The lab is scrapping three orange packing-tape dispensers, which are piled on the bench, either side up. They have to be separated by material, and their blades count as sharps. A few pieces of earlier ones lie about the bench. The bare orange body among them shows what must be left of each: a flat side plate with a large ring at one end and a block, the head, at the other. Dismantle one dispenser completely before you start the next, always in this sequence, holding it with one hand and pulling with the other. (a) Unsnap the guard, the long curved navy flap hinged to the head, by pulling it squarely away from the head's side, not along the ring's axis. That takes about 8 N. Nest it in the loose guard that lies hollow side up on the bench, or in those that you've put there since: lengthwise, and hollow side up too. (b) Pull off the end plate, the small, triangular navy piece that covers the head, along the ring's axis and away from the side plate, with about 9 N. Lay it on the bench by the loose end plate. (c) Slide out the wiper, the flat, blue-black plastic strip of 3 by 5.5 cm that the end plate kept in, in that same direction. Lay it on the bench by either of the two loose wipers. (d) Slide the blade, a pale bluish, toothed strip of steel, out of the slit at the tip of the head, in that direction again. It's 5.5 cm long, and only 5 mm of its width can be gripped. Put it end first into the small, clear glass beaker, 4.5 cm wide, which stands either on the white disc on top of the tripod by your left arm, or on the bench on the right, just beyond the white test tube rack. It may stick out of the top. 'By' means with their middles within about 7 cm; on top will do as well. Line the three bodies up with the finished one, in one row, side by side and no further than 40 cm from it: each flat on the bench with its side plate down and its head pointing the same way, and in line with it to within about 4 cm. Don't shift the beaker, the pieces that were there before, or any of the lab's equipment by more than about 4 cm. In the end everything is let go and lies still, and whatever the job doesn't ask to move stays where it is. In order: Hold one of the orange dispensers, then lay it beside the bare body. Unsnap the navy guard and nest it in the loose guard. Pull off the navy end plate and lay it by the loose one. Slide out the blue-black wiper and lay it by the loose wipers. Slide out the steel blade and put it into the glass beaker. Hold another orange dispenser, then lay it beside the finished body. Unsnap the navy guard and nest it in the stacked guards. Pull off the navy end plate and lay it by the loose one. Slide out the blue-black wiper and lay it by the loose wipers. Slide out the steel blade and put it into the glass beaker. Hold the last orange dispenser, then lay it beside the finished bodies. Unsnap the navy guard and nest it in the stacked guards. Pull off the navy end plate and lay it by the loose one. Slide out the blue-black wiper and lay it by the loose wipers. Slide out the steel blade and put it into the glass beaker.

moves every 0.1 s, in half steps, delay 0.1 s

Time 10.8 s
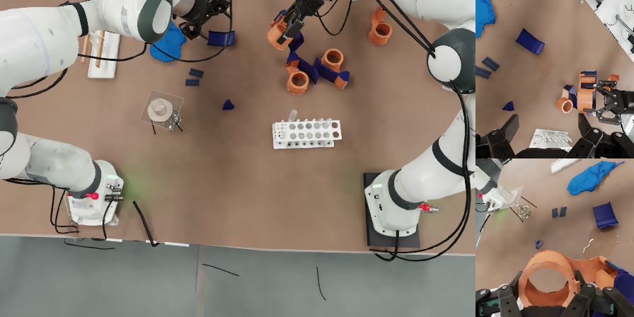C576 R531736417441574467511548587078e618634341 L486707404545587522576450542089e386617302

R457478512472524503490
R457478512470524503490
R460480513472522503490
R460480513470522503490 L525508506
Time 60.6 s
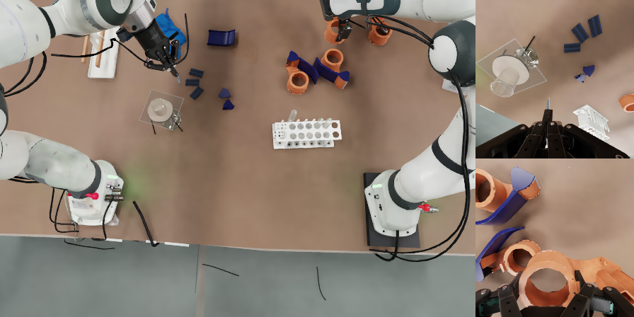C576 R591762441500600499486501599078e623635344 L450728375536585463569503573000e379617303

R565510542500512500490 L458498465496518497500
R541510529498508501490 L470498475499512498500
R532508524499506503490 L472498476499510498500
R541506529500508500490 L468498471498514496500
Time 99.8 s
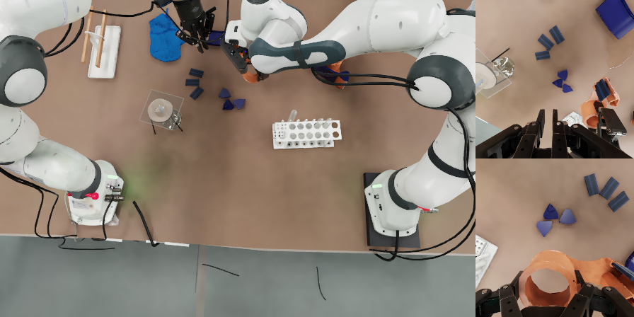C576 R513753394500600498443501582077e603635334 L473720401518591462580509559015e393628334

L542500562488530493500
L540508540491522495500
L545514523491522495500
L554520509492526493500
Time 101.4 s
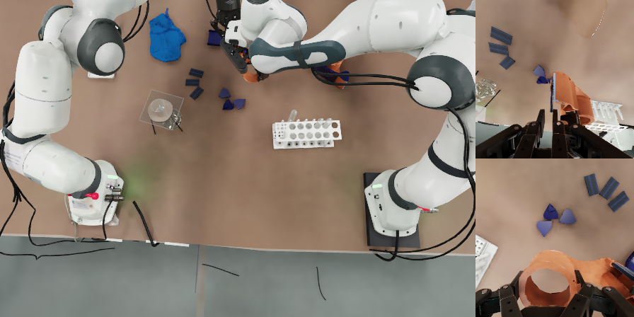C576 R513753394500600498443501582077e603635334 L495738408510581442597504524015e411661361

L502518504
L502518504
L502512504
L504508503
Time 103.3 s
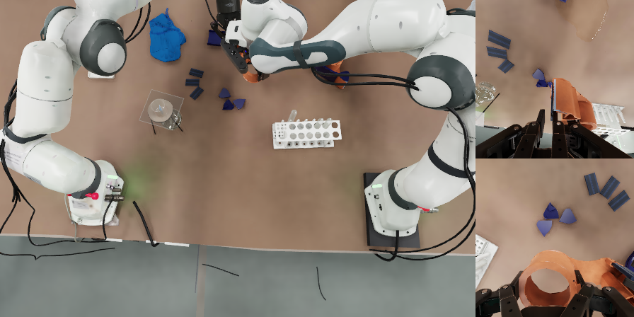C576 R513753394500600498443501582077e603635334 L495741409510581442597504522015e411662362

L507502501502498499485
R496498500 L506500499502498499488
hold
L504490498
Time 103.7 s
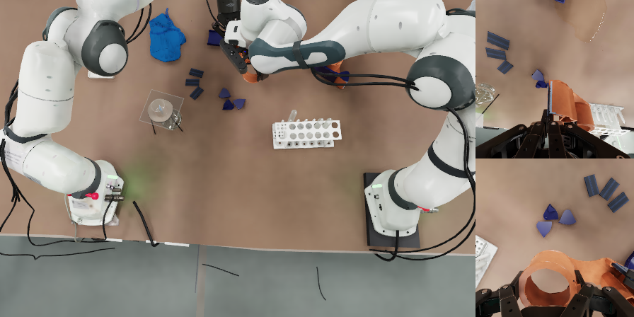C576 R513753393500600498443501582077e603635334 L496741409510581443597504522004e412663362

L505478497
L504460496
R502504499 L507448492
R504506498 L505434491
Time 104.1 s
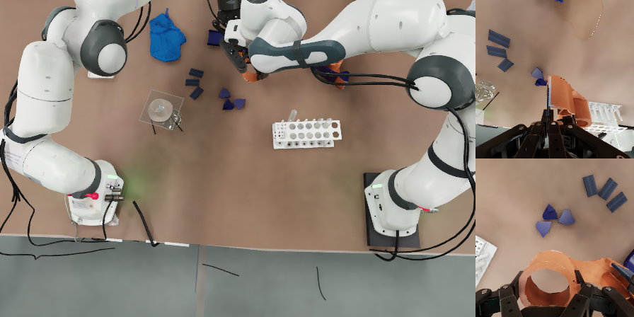C576 R512752394499600499443501582077e603635334 L497735409511582443597503523003e412662361

R506506499 L500424491
R507502501 L491448495
R505500502 L492480497
L493506499
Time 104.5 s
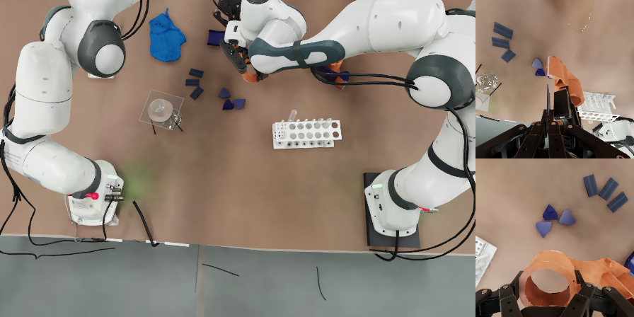C576 R512753394499600498443501582077e603635334 L498726408511582443597503523003e412660360

L494502501
L493494499
L492494497
L493498499
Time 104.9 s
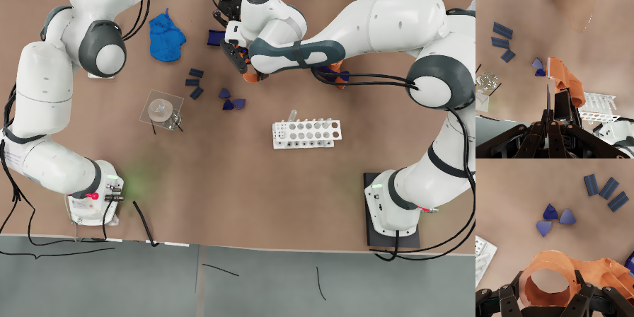C576 R513753394500600498443501582077e603635334 L497726408511581443597503523003e412660360

L496500500
hold
hold
hold
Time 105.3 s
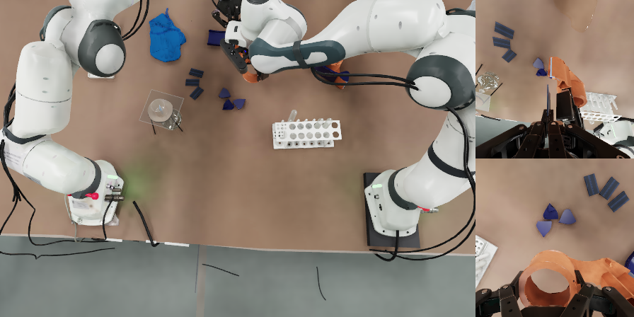C576 R513753394500600498443501582077e603635334 L496726407510581442597505523003e411660360

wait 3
L472504489495500509497
L444506476489500519497
L453504481492498515497
L459514485494498514497
L452528479495498521497
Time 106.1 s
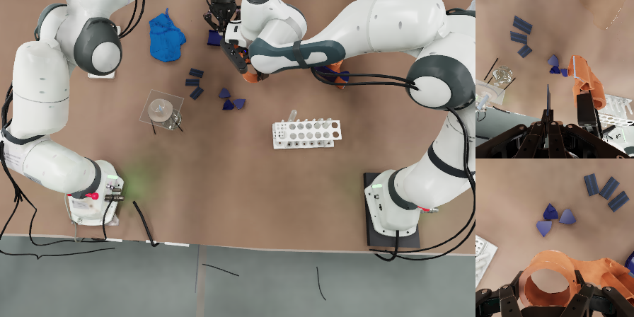C576 R513753394500600498443501582077e603635334 L486728403500578437596518523003e410658360

L440538474492498524497
L466522485495498513497
L471526487495500513497
L465542488495500521497
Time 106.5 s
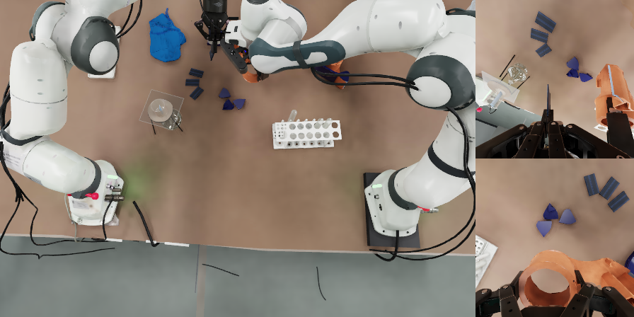C576 R513753394500600498443501582077e603635334 L478733400492575435593529523003e409657360

L455560482492500524497
L478538491495498513497
L476530492498498514497
L468538489496500520497
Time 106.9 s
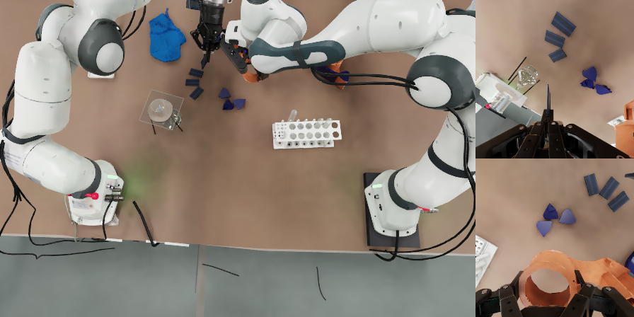C576 R513753394500600498443501582077e603635334 L470743397481570431587545522003e411661361

L460562482494502523497
L479546490496500515497
L477534494498500514497
L467536492499500521497
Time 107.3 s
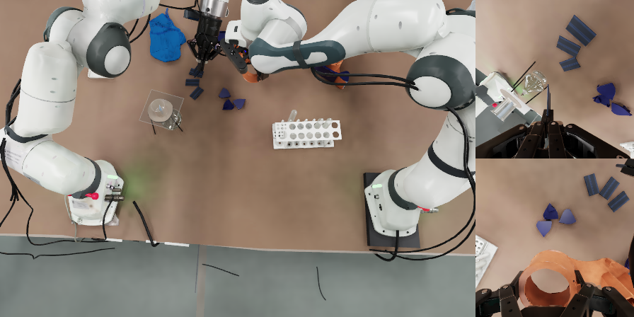C576 R513753394500600498443501582077e603635334 L463752394471565429580557520003e413666363

L459560485494500525497
L479544488496500515497
L479534493498500514497
L471536494501502520497
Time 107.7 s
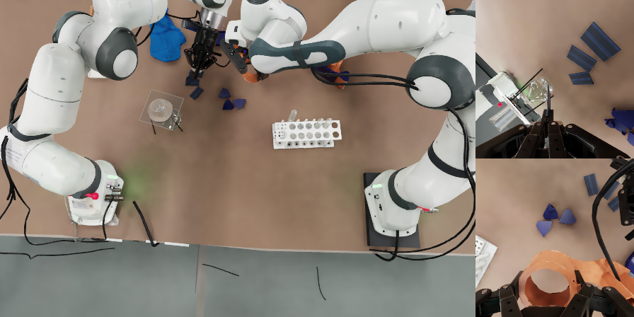C576 R513753394500600498443501582077e603635334 L457762391463559428571568518003e416672364

L464556486496502524497
L479548490497500517497
L489530501499500507497
L494522505
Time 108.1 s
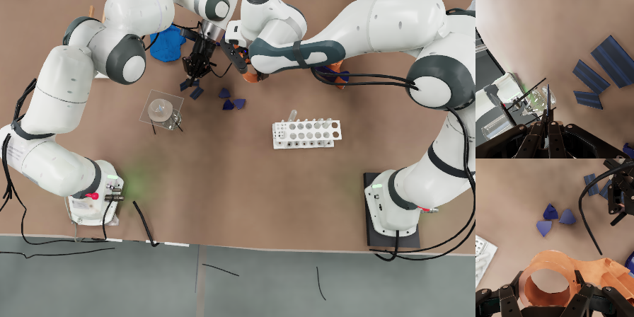C576 R513753394500600498443501582077e603635334 L453770389457553427564575517003e418677364

L493532499500502504497
L495536498
L498524501
L499514503
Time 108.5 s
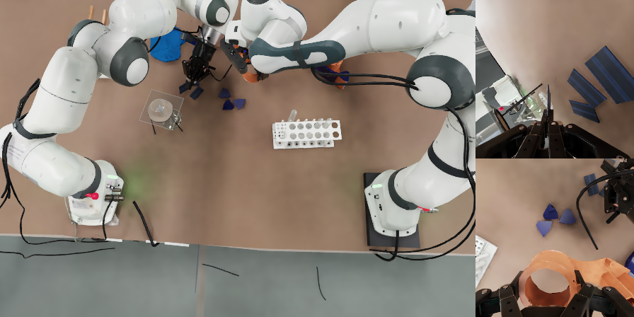C576 R513753394500600498443501582077e603635334 L452776389455552428563576516003e418680365

L496514502
L497518499501500502497
L497518499
L498514501
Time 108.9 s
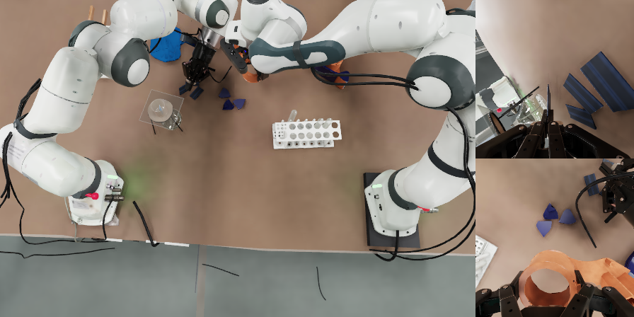C576 R513753394500600498443501582077e603635334 L451779388455552428563576516003e418680365

L499508503
L501504502
L501504502501500502514
L501504502501500502511
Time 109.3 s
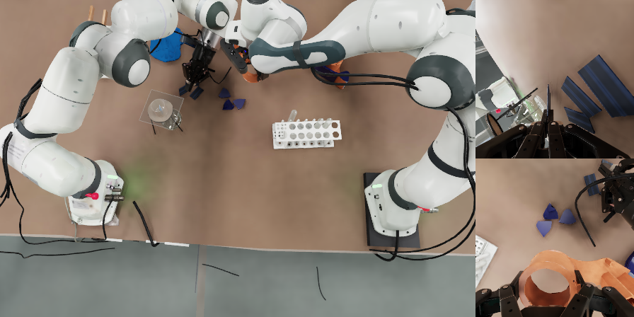C576 R513753394500600498443501582077e603635334 L451779389455552428562577516004e419681365

L501504502500500500510
hold
hold
hold
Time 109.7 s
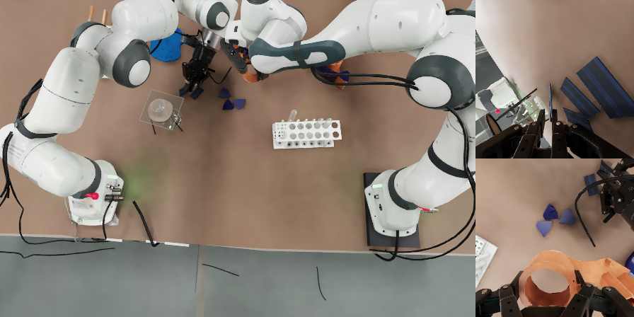C576 R513753394500600498443501582077e603635334 L451780389455552428562577516014e419682365

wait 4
L524478504
L549456509
L553436512511494499493
L537436511521486497493
L512434507527480491495
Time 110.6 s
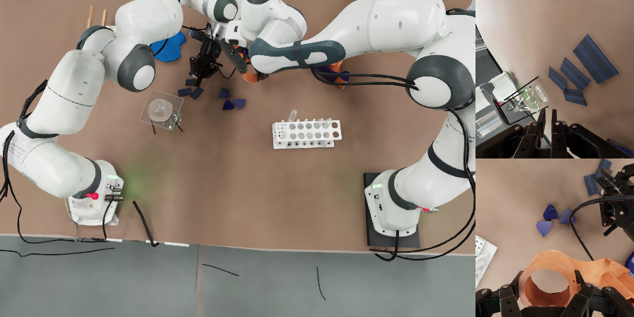C576 R513753394500600498443501582077e603635334 L461769391458558430562574524007e419677362

L500436504529478490500
L502444499530476492500
L504448498528476493500
L504444503527476491500
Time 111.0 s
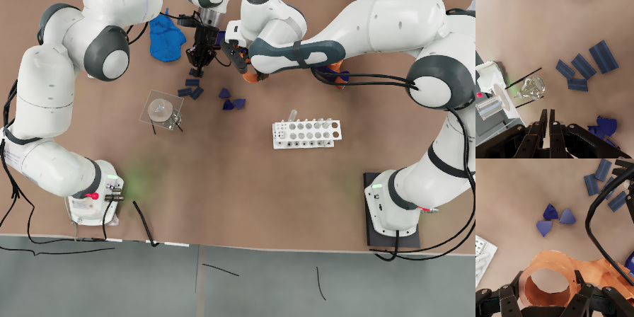C576 R513753394500600498443501582077e603635334 L462756393474574438560563550007e411653355

L504442503528476489500
L504444503528476489500
L503444501526474489500
L505444502525474488500
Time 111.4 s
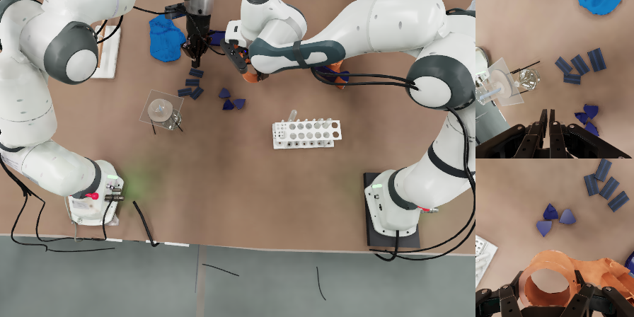C576 R513753394500600498443501582077e603635334 L463743395490587451553546571007e402636343

L504444504524474486500
L511448513522474487500
L518456522522472487500
L529476537522472485500
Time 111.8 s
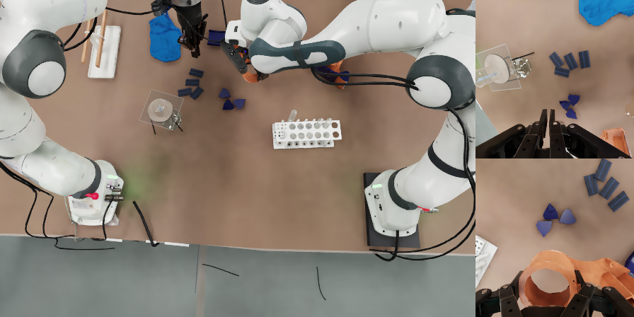C576 R513753394500600498443501582077e603635334 L467731399508594466541528587007e395627332

L532488542521472483500
L536502547519472484500
L537508549519474484500
L535524543518474482500
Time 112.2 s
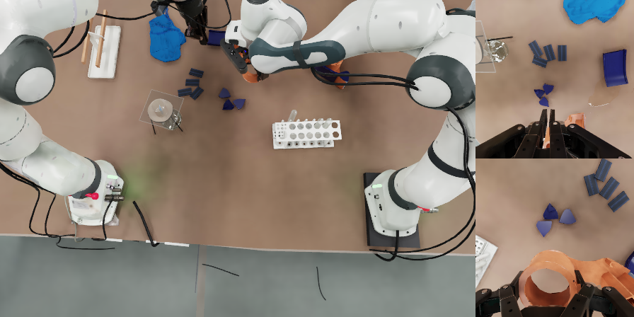C576 R513753394500600498443501582077e603635334 L474729409524596483525511596007e393624328

L529538537519472480500
L527552527519472480500
L527550518517474480500
L520532508510486488500
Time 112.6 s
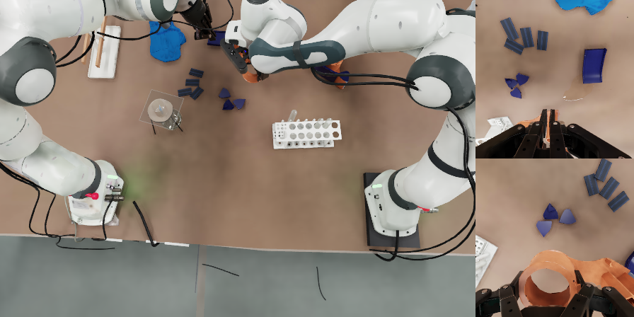C576 R513753394500600498443501582077e603635334 L480738416539592502505496600007e394625329

L522514505504496496500
L530502503
L534504501500498500500
L525510501
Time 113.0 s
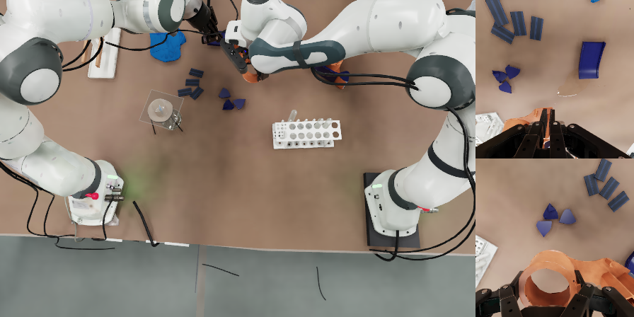C576 R513753394500600498443501582077e603635334 L486740417541591504503495600007e396626330

L517504503
L516502501
L515504499502498499500
L515504499
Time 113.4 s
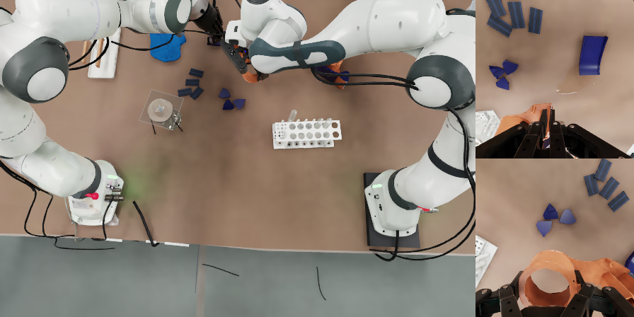C576 R513753394500600498443501582077e603635334 L489741417542591505502494600008e398627332

L513504500
L513502498
L507502501
hold
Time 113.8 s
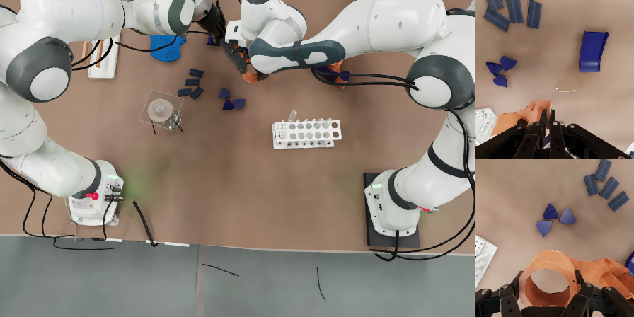C576 R513753394500600498443501582077e603635334 L492741417542591505501494600008e399628332

hold
hold
L504504500
L509506500
L512504501
